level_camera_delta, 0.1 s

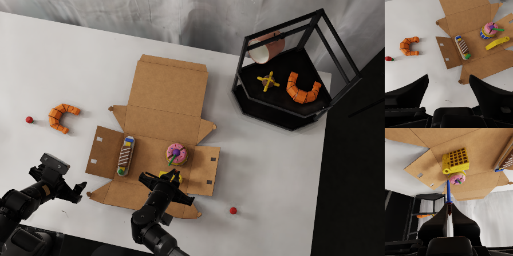R -53 1104 175, 31 65 69, -90 -2 43, 10. L -363 1111 169, 26 86 43, 86 0 -51, 95. Camera 1272, 0 96 28, 100 0 0

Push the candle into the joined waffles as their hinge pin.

R503508501501500499490 L500500500500500500501
